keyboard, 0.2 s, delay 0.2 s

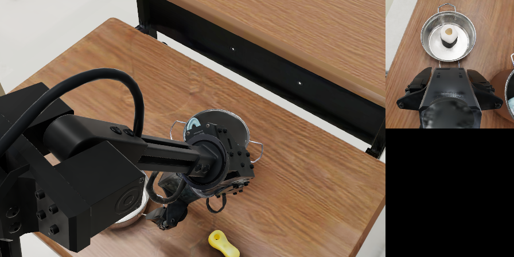R -34 556 307, -50 84 20, 38 1 93, 51. Camera 610, 0 79 61, 100 0 0

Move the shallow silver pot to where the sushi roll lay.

> a7 f14 w3
